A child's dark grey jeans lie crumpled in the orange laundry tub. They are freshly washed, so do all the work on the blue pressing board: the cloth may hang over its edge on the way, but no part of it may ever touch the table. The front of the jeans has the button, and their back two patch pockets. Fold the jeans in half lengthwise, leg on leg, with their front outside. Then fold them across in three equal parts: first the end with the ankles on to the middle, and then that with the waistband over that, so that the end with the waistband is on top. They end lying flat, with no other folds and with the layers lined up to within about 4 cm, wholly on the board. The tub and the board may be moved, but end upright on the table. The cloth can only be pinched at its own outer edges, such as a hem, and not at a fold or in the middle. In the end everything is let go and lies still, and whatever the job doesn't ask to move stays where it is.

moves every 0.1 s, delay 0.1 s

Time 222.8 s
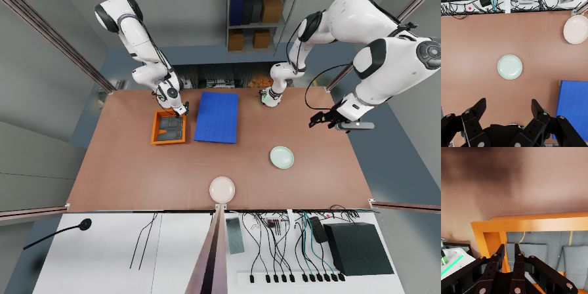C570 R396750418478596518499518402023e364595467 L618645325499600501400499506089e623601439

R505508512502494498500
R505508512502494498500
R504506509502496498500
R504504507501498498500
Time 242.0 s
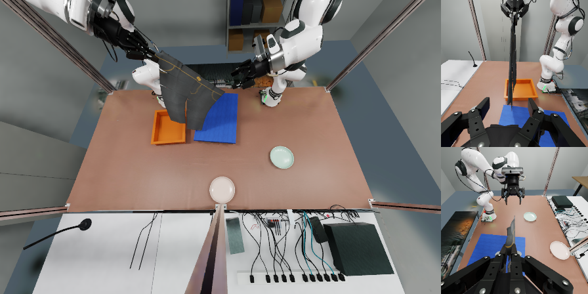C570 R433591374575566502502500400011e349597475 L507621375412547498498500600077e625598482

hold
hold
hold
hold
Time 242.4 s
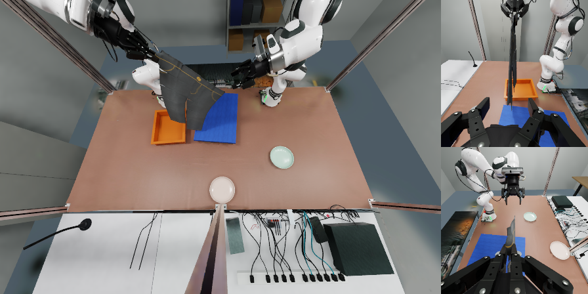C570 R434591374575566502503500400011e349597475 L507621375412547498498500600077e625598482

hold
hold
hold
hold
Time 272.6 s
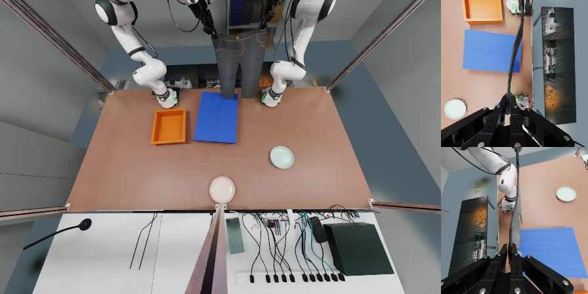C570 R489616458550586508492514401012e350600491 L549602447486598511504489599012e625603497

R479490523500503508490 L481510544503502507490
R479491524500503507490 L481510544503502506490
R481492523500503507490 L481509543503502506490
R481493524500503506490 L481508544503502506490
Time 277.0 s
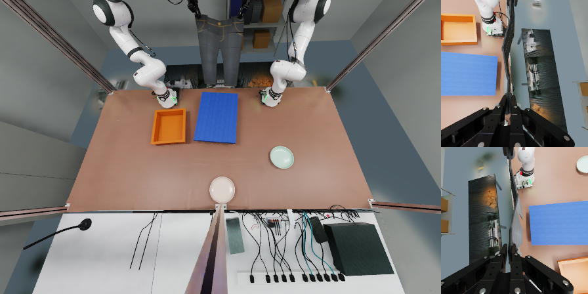C570 R464611497533594513491517402012e339605498 L525612492470594519509483598012e632614514

hold
hold
hold
hold
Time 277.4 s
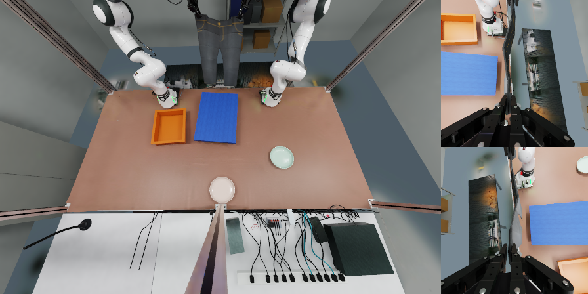C570 R464611497533594513491517402012e339605498 L525612492471594519509483598012e632614514

hold
hold
hold
hold
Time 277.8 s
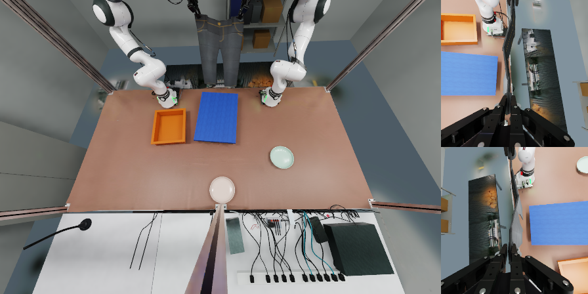C570 R464611497533594513491517402012e339605498 L524612492470594519509483598012e632614514

hold
hold
hold
hold
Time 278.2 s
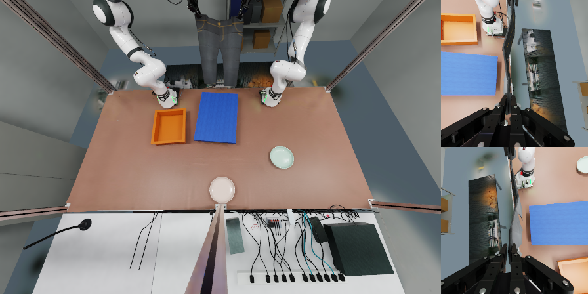C570 R464611497533594513491517402012e339605498 L524612492470594519509483598012e632614514

hold
hold
hold
hold
hold
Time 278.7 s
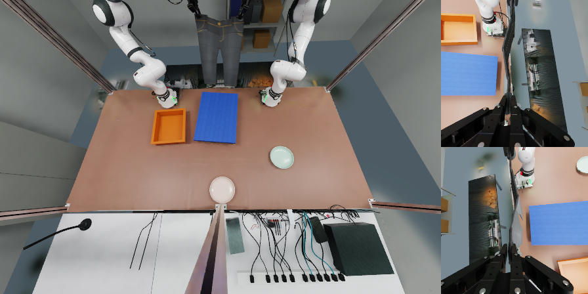C570 R464611497533594513491517402012e339605497 L524612492470594519509483598012e632614514

hold
hold
hold
hold
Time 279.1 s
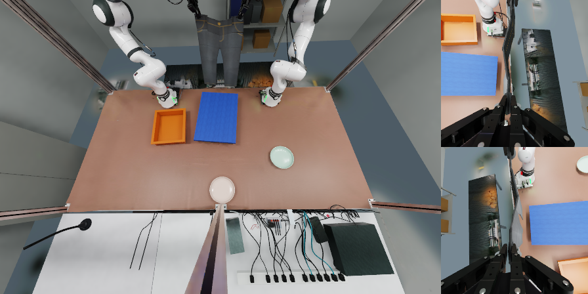C570 R464612497533594513491517402012e339605497 L524612492470594519509483598012e632614514

hold
hold
hold
hold
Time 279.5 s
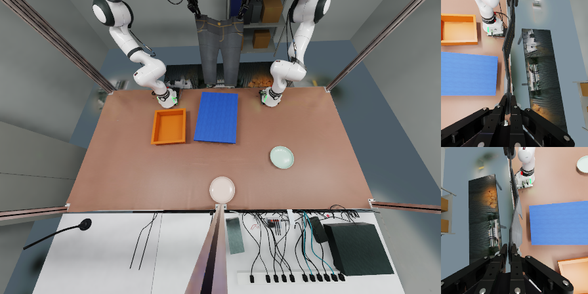C570 R464612497533594513491517402012e339605497 L524612492470594519509483598012e632614514

hold
hold
hold
hold
hold
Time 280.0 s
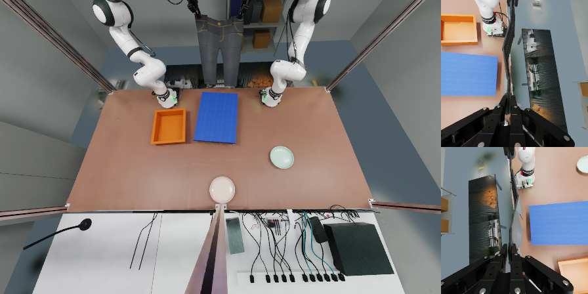C570 R464612497533594513491517402012e339605497 L524612492470594519509483598012e632614514

hold
R498514496 L499514496
R496528492 L497528492
R494538489 L495539489
R491540479 L495544479
R489537472 L497543471
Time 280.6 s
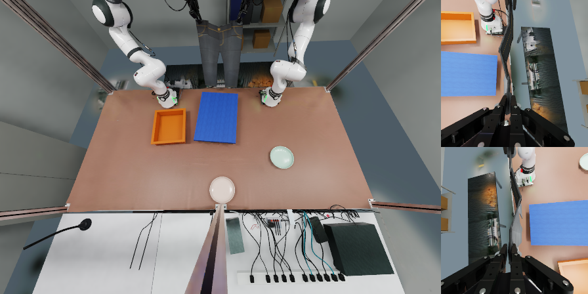C570 R465619495531594514492517402012e337606497 L523617489472594521510482598012e632614515

R489530469 L500539468
R489523465 L501532462498498502490
R490518462 L502526457497498501490
R490515460 L503522454497497501490
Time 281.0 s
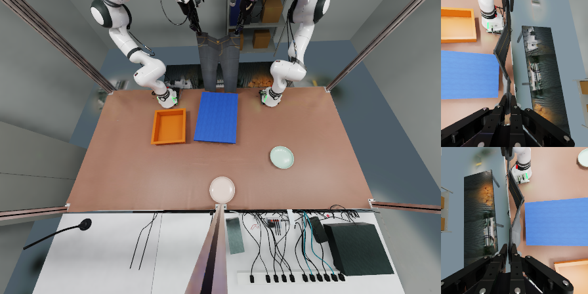C570 R463629483531594514492518402012e334607498 L520627479471593523511479597012e631614515

R491516458499501499490 L504522451497498500490
R491518457500501499490 L504524451497498499490
R492518459 L503525452
R492520458500501499490 L502527453499500498490
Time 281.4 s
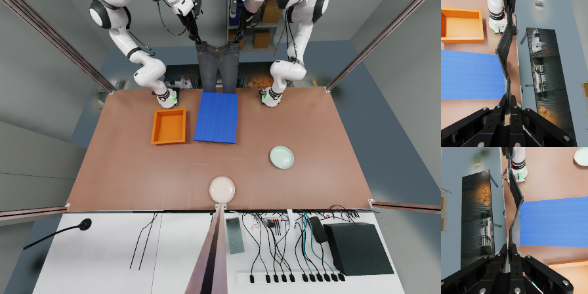C570 R461634470532594516493519402012e333607497 L520633466470593521509480598012e629613514

R493521458501501499490 L502529454500500498490
R494521458 L502529455501500498490
R494522458502501500490 L502530455501500498490
R495522457 L503531455501501498490
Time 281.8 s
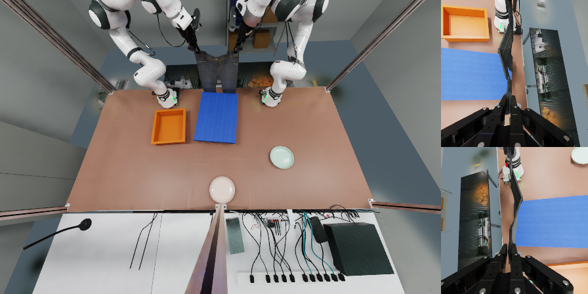C570 R460640460533593517493520402012e333607496 L518639455469592523508478597012e626611511

R497522458502501500490 L503530456501501497490
R498522457503502500490 L502531456501501497490
R497522456503502500490 L502531456502501497490
R497521456503501500490 L501530457502501497490
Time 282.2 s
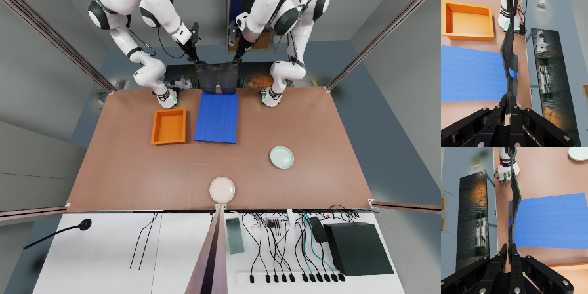C570 R458649446533592520493524403012e335605493 L518647440469591526508475596012e623606503

R497520456503501500490 L501531457502501497490
R497520456504501501490 L500531458502501497490
R497520457504501501490 L500531459502501496490
R497520456504501501490 L500532459502502496490
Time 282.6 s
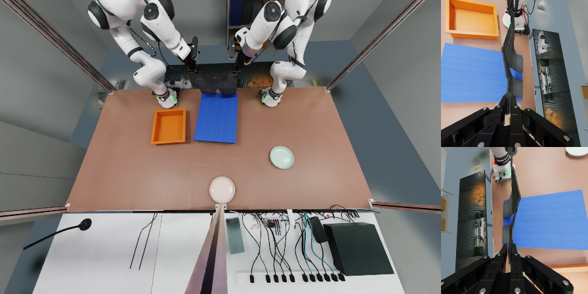C570 R457656434533591524493527404012e339602489 L517654427468590530508471595012e619602494

R498521455503501500490 L499532459502502496490
R497520456503501500490 L498531460502502496490
R497521456504501500490 L497530460502503496490
R497521457504501500490 L495530460502503496490
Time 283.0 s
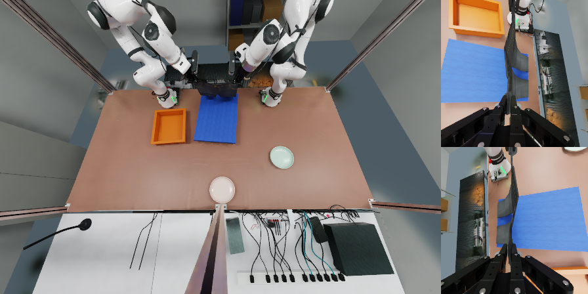C570 R456664421534590527493531405012e344599483 L517662415468589534507467594012e616599483

R497520457504501500490 L494530461502503496490
R498521457504501500490 L494532462502503496490
R498521457504501500490 L494534463502503496490
R500520457505501500490 L494534465502503496490
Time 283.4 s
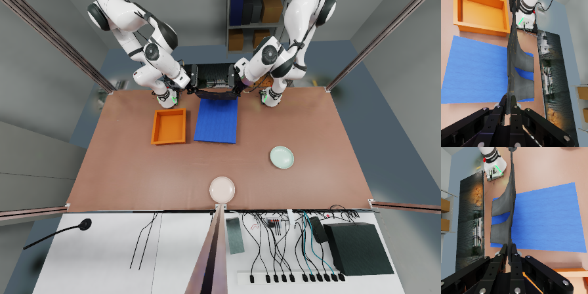C570 R454673410534589530493535406012e350597475 L517670403469587537506463593012e613598470

R500520457505501500490 L493535465503504496490
R501521456505501500490 L493536465503504497490
R502520457505501500490 L492536465503504497490
R503521456506501499490 L492536465503504497490
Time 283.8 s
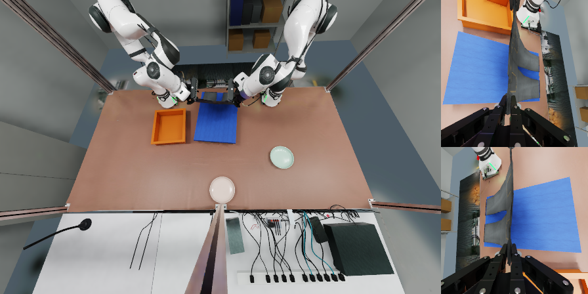C570 R453682399533588534493538408012e357595466 L516679392469586541506459591012e612598455

R503521456506501499490 L492537466503504497490
R503520456506501498490 L491536467503504497490
R504521457507501498490 L491537467503503497490
R505522458507502497490 L491538467503503497490
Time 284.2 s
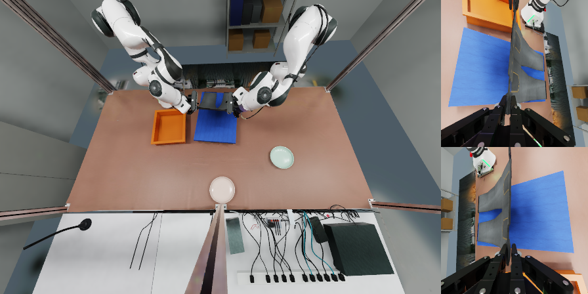C570 R451692388532587537493542409012e364596456 L515689381469584545506454589012e610602440

R507521460508502496490 L492539468503503496490
R507523462508502496490 L492541470504503496490
R507525464509502496490 L491544473505503496490
R507525466510502496490 L490545476505504496490
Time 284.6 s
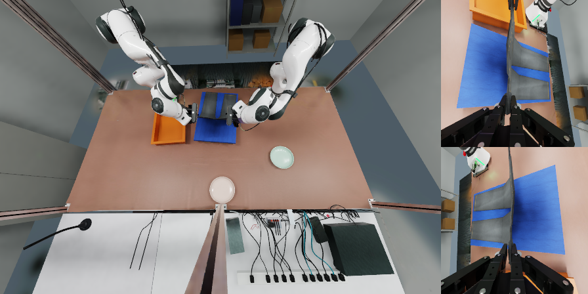C570 R450703378532585541492546411012e372599445 L515698370469581549506450586012e609608426

R507526467511502496490 L489546478506504496490
R507527468511501496490 L489547479506504496490
R507527468511501495490 L489546481506504495490
R507528469511502495490 L490548483506505495490
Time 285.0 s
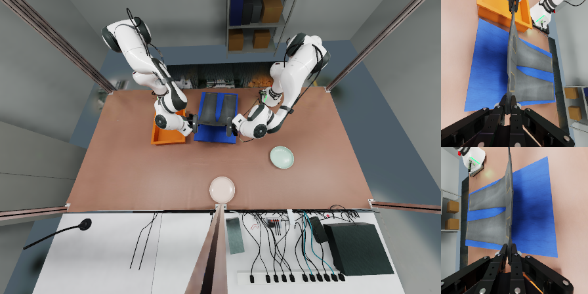C570 R449713371532583546492551414012e378603434 L514709362468578554506445583012e607617414

R507528470511502495490 L490548484506505495490
R507526472511502495490 L489547486506505495490
R508515478509502495490 L490537492504505495490
R509511481509502495490 L490533495503504495490
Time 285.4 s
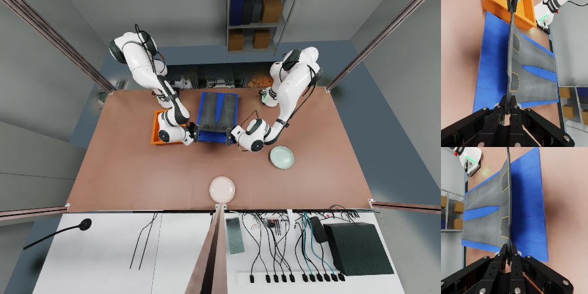C570 R449727363532579553492558419012e384611422 L514722355469573561507438578012e605629403

R509507485508502495490 L491529499502504495490
R509504487507502495490 L492526501502505494490
R509502488507502495490 L493524503501505494490
R509500489507502495490 L493523503501505494490
